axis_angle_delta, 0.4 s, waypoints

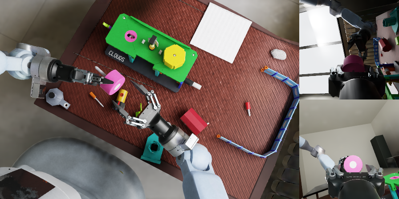R 376 -28 205, 25 92 29, 95 -18 -27, 80. L 386 5 206, 23 -96 15, 18 -11 -98, 66. Camera 266 -169 1118, 13 7 -99, 45 -89 0

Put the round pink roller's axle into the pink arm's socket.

right position: 0.3 -0.2 0.3; rotation: 0.52 -0.18 -0.84 0.5; gripper: 8.1
left position: 0.2 -1.1 1.3; rotation: -0.59 0.55 0.59 12.3; gripper: 2.5
